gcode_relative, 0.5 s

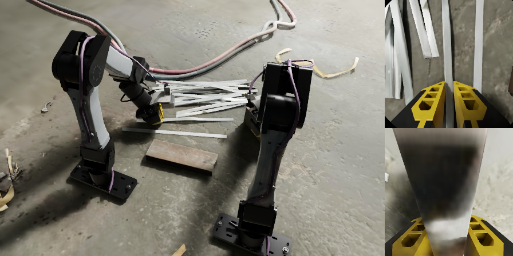R 350 -162 35, -1 5 -100, 75 -66 -4, 30. L 286 189 13, 19 -46 -87, -92 -39 1, 14. Camera -387 -235 841, 61 27 -74, 40 -92 -1

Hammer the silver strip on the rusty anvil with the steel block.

T1 G91 G1 X0.0 Y0.0 Z0.0 A0.0 B0.0 C0.0 S0.0
T2 G91 G1 X0.1 Y1.5 Z15.9 A-0.5 B0.0 C0.3 S0.0
